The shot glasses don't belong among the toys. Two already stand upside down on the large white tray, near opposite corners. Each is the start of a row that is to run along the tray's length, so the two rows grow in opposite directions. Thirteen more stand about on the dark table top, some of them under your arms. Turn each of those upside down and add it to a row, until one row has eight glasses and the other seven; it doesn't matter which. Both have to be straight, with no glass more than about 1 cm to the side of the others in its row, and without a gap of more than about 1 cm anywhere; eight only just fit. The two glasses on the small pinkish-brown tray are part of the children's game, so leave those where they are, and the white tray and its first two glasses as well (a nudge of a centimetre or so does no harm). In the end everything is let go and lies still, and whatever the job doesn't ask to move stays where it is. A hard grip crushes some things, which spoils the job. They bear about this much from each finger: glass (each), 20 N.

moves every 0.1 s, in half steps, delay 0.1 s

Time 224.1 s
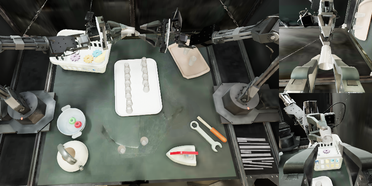C566 R497648385402487513513502599045 L487647386593503536497600500032

R476498493504496506500 L516502499
R478498491504496504500 L516498499502500496500
R478498491502494504500 L518496499502500494500
R480500493502496504500 L516496499
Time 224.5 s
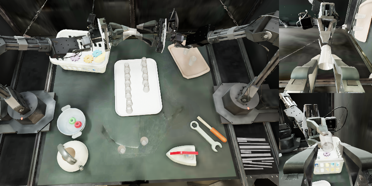C566 R494648385402484512512499599045 L489648386593502537499600499032

R486500491 L512494499
R492498490 L508494500
R494498490 L506492500
R494498492 L506494500
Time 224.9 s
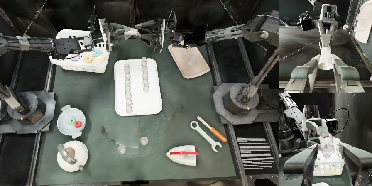C566 R493648385402483511511499599045 L490648386593501537500600499032

R494498492 L506494500
R494498492 L504496498
R496500494 L504496500
R498500496
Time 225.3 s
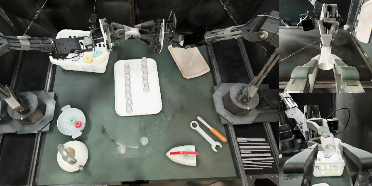C566 R493648384402483510511499599045 L491647386593500537500600500032

hold
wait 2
R498500498500498500495
R500500500500500500495
R500500500500500500490
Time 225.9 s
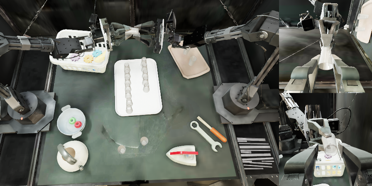C566 R493647384402483510510499599041 L491647386593500537500600500032

R500500500500500500490
R500498500500500500490
R500500500498500500490
R500502500498500500490
